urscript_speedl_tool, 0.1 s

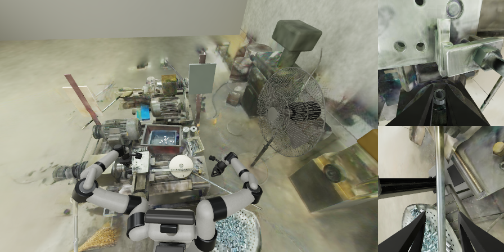R 201 1098 482, -58 73 -36, 38 63 68, 41. L -427 1040 521, -1 97 -25, 11 -24 -96, 14. Camera 1286, 1 75 66, 100 -2 0

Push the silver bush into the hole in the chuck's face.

speedl(in_tool([0.000, 0.000, 0.000, 0.00, 0.00, 0.00]), a=5) # right
rq_move(135) # right
speedl(in_tool([-0.009, 0.003, 0.011, 0.01, -0.18, 0.02]), a=5) # left
rq_move(255) # left
